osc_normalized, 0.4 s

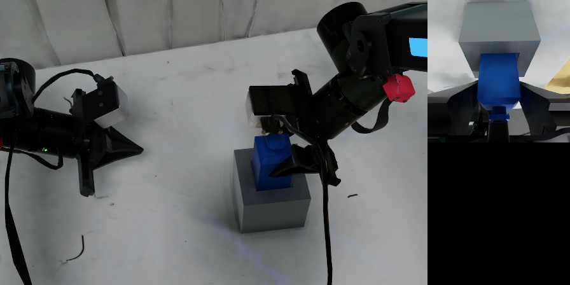R 374 -93 116, 2 59 -81, -100 8 3, 46. L 446 89 81, -1 -84 -54, 100 0 -1, 0. Camera -47 72 776, 57 -11 -82, -19 -98 0

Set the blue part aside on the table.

[0.280, 0.042, 0.002, -0.025, -0.003, -0.147, 1.00, 0.000, 0.000, 0.000, 0.000, 0.000, 0.000, 1.00]
